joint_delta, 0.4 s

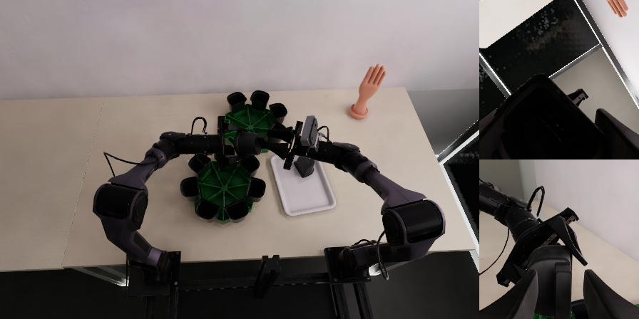R joints 14 87 -46 -74 -61 57, 293 -46 320, 32 94 -7, 94 -33 -6, 38. L joints -16 95 -59 -91 65 -23, 310 26 273, 13 -98 -17, 81 0 59, 74. Camera -178 41 1010, 50 0 -86, -1 -100 -1

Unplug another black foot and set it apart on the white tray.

R526529486524524491462 L500500500501500500489
